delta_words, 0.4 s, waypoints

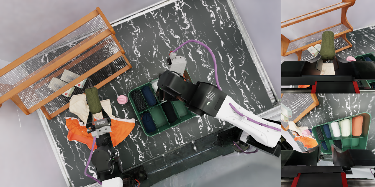R 88 694 33, -32 90 29, 95 30 13, 38. L -180 686 -28, -27 3 96, 94 21 25, 33. Camera 898, 0 100 4, 100 0 0

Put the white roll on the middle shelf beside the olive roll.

R right 4 down 37 away 3 tipnear 1 ccw 6 tipright 6 close 1 L left 62 near 19 ccw 7 tipright 6 close 4
